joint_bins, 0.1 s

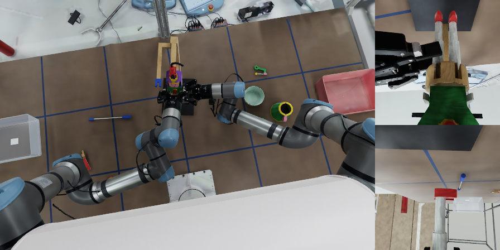R joints 39 -51 61 20 111 201, 530 -31 213, 20 95 -26, -98 21 0, 31. L joints -21 -134 -105 -106 -51 125, 528 -9 322, 85 -19 -50, 22 98 -1, 69. Camera 155 -8 1347, 18 -3 -98, -18 -98 -1

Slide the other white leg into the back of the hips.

130 123 134 128 130 129 90 128 128 128 128 128 128 84
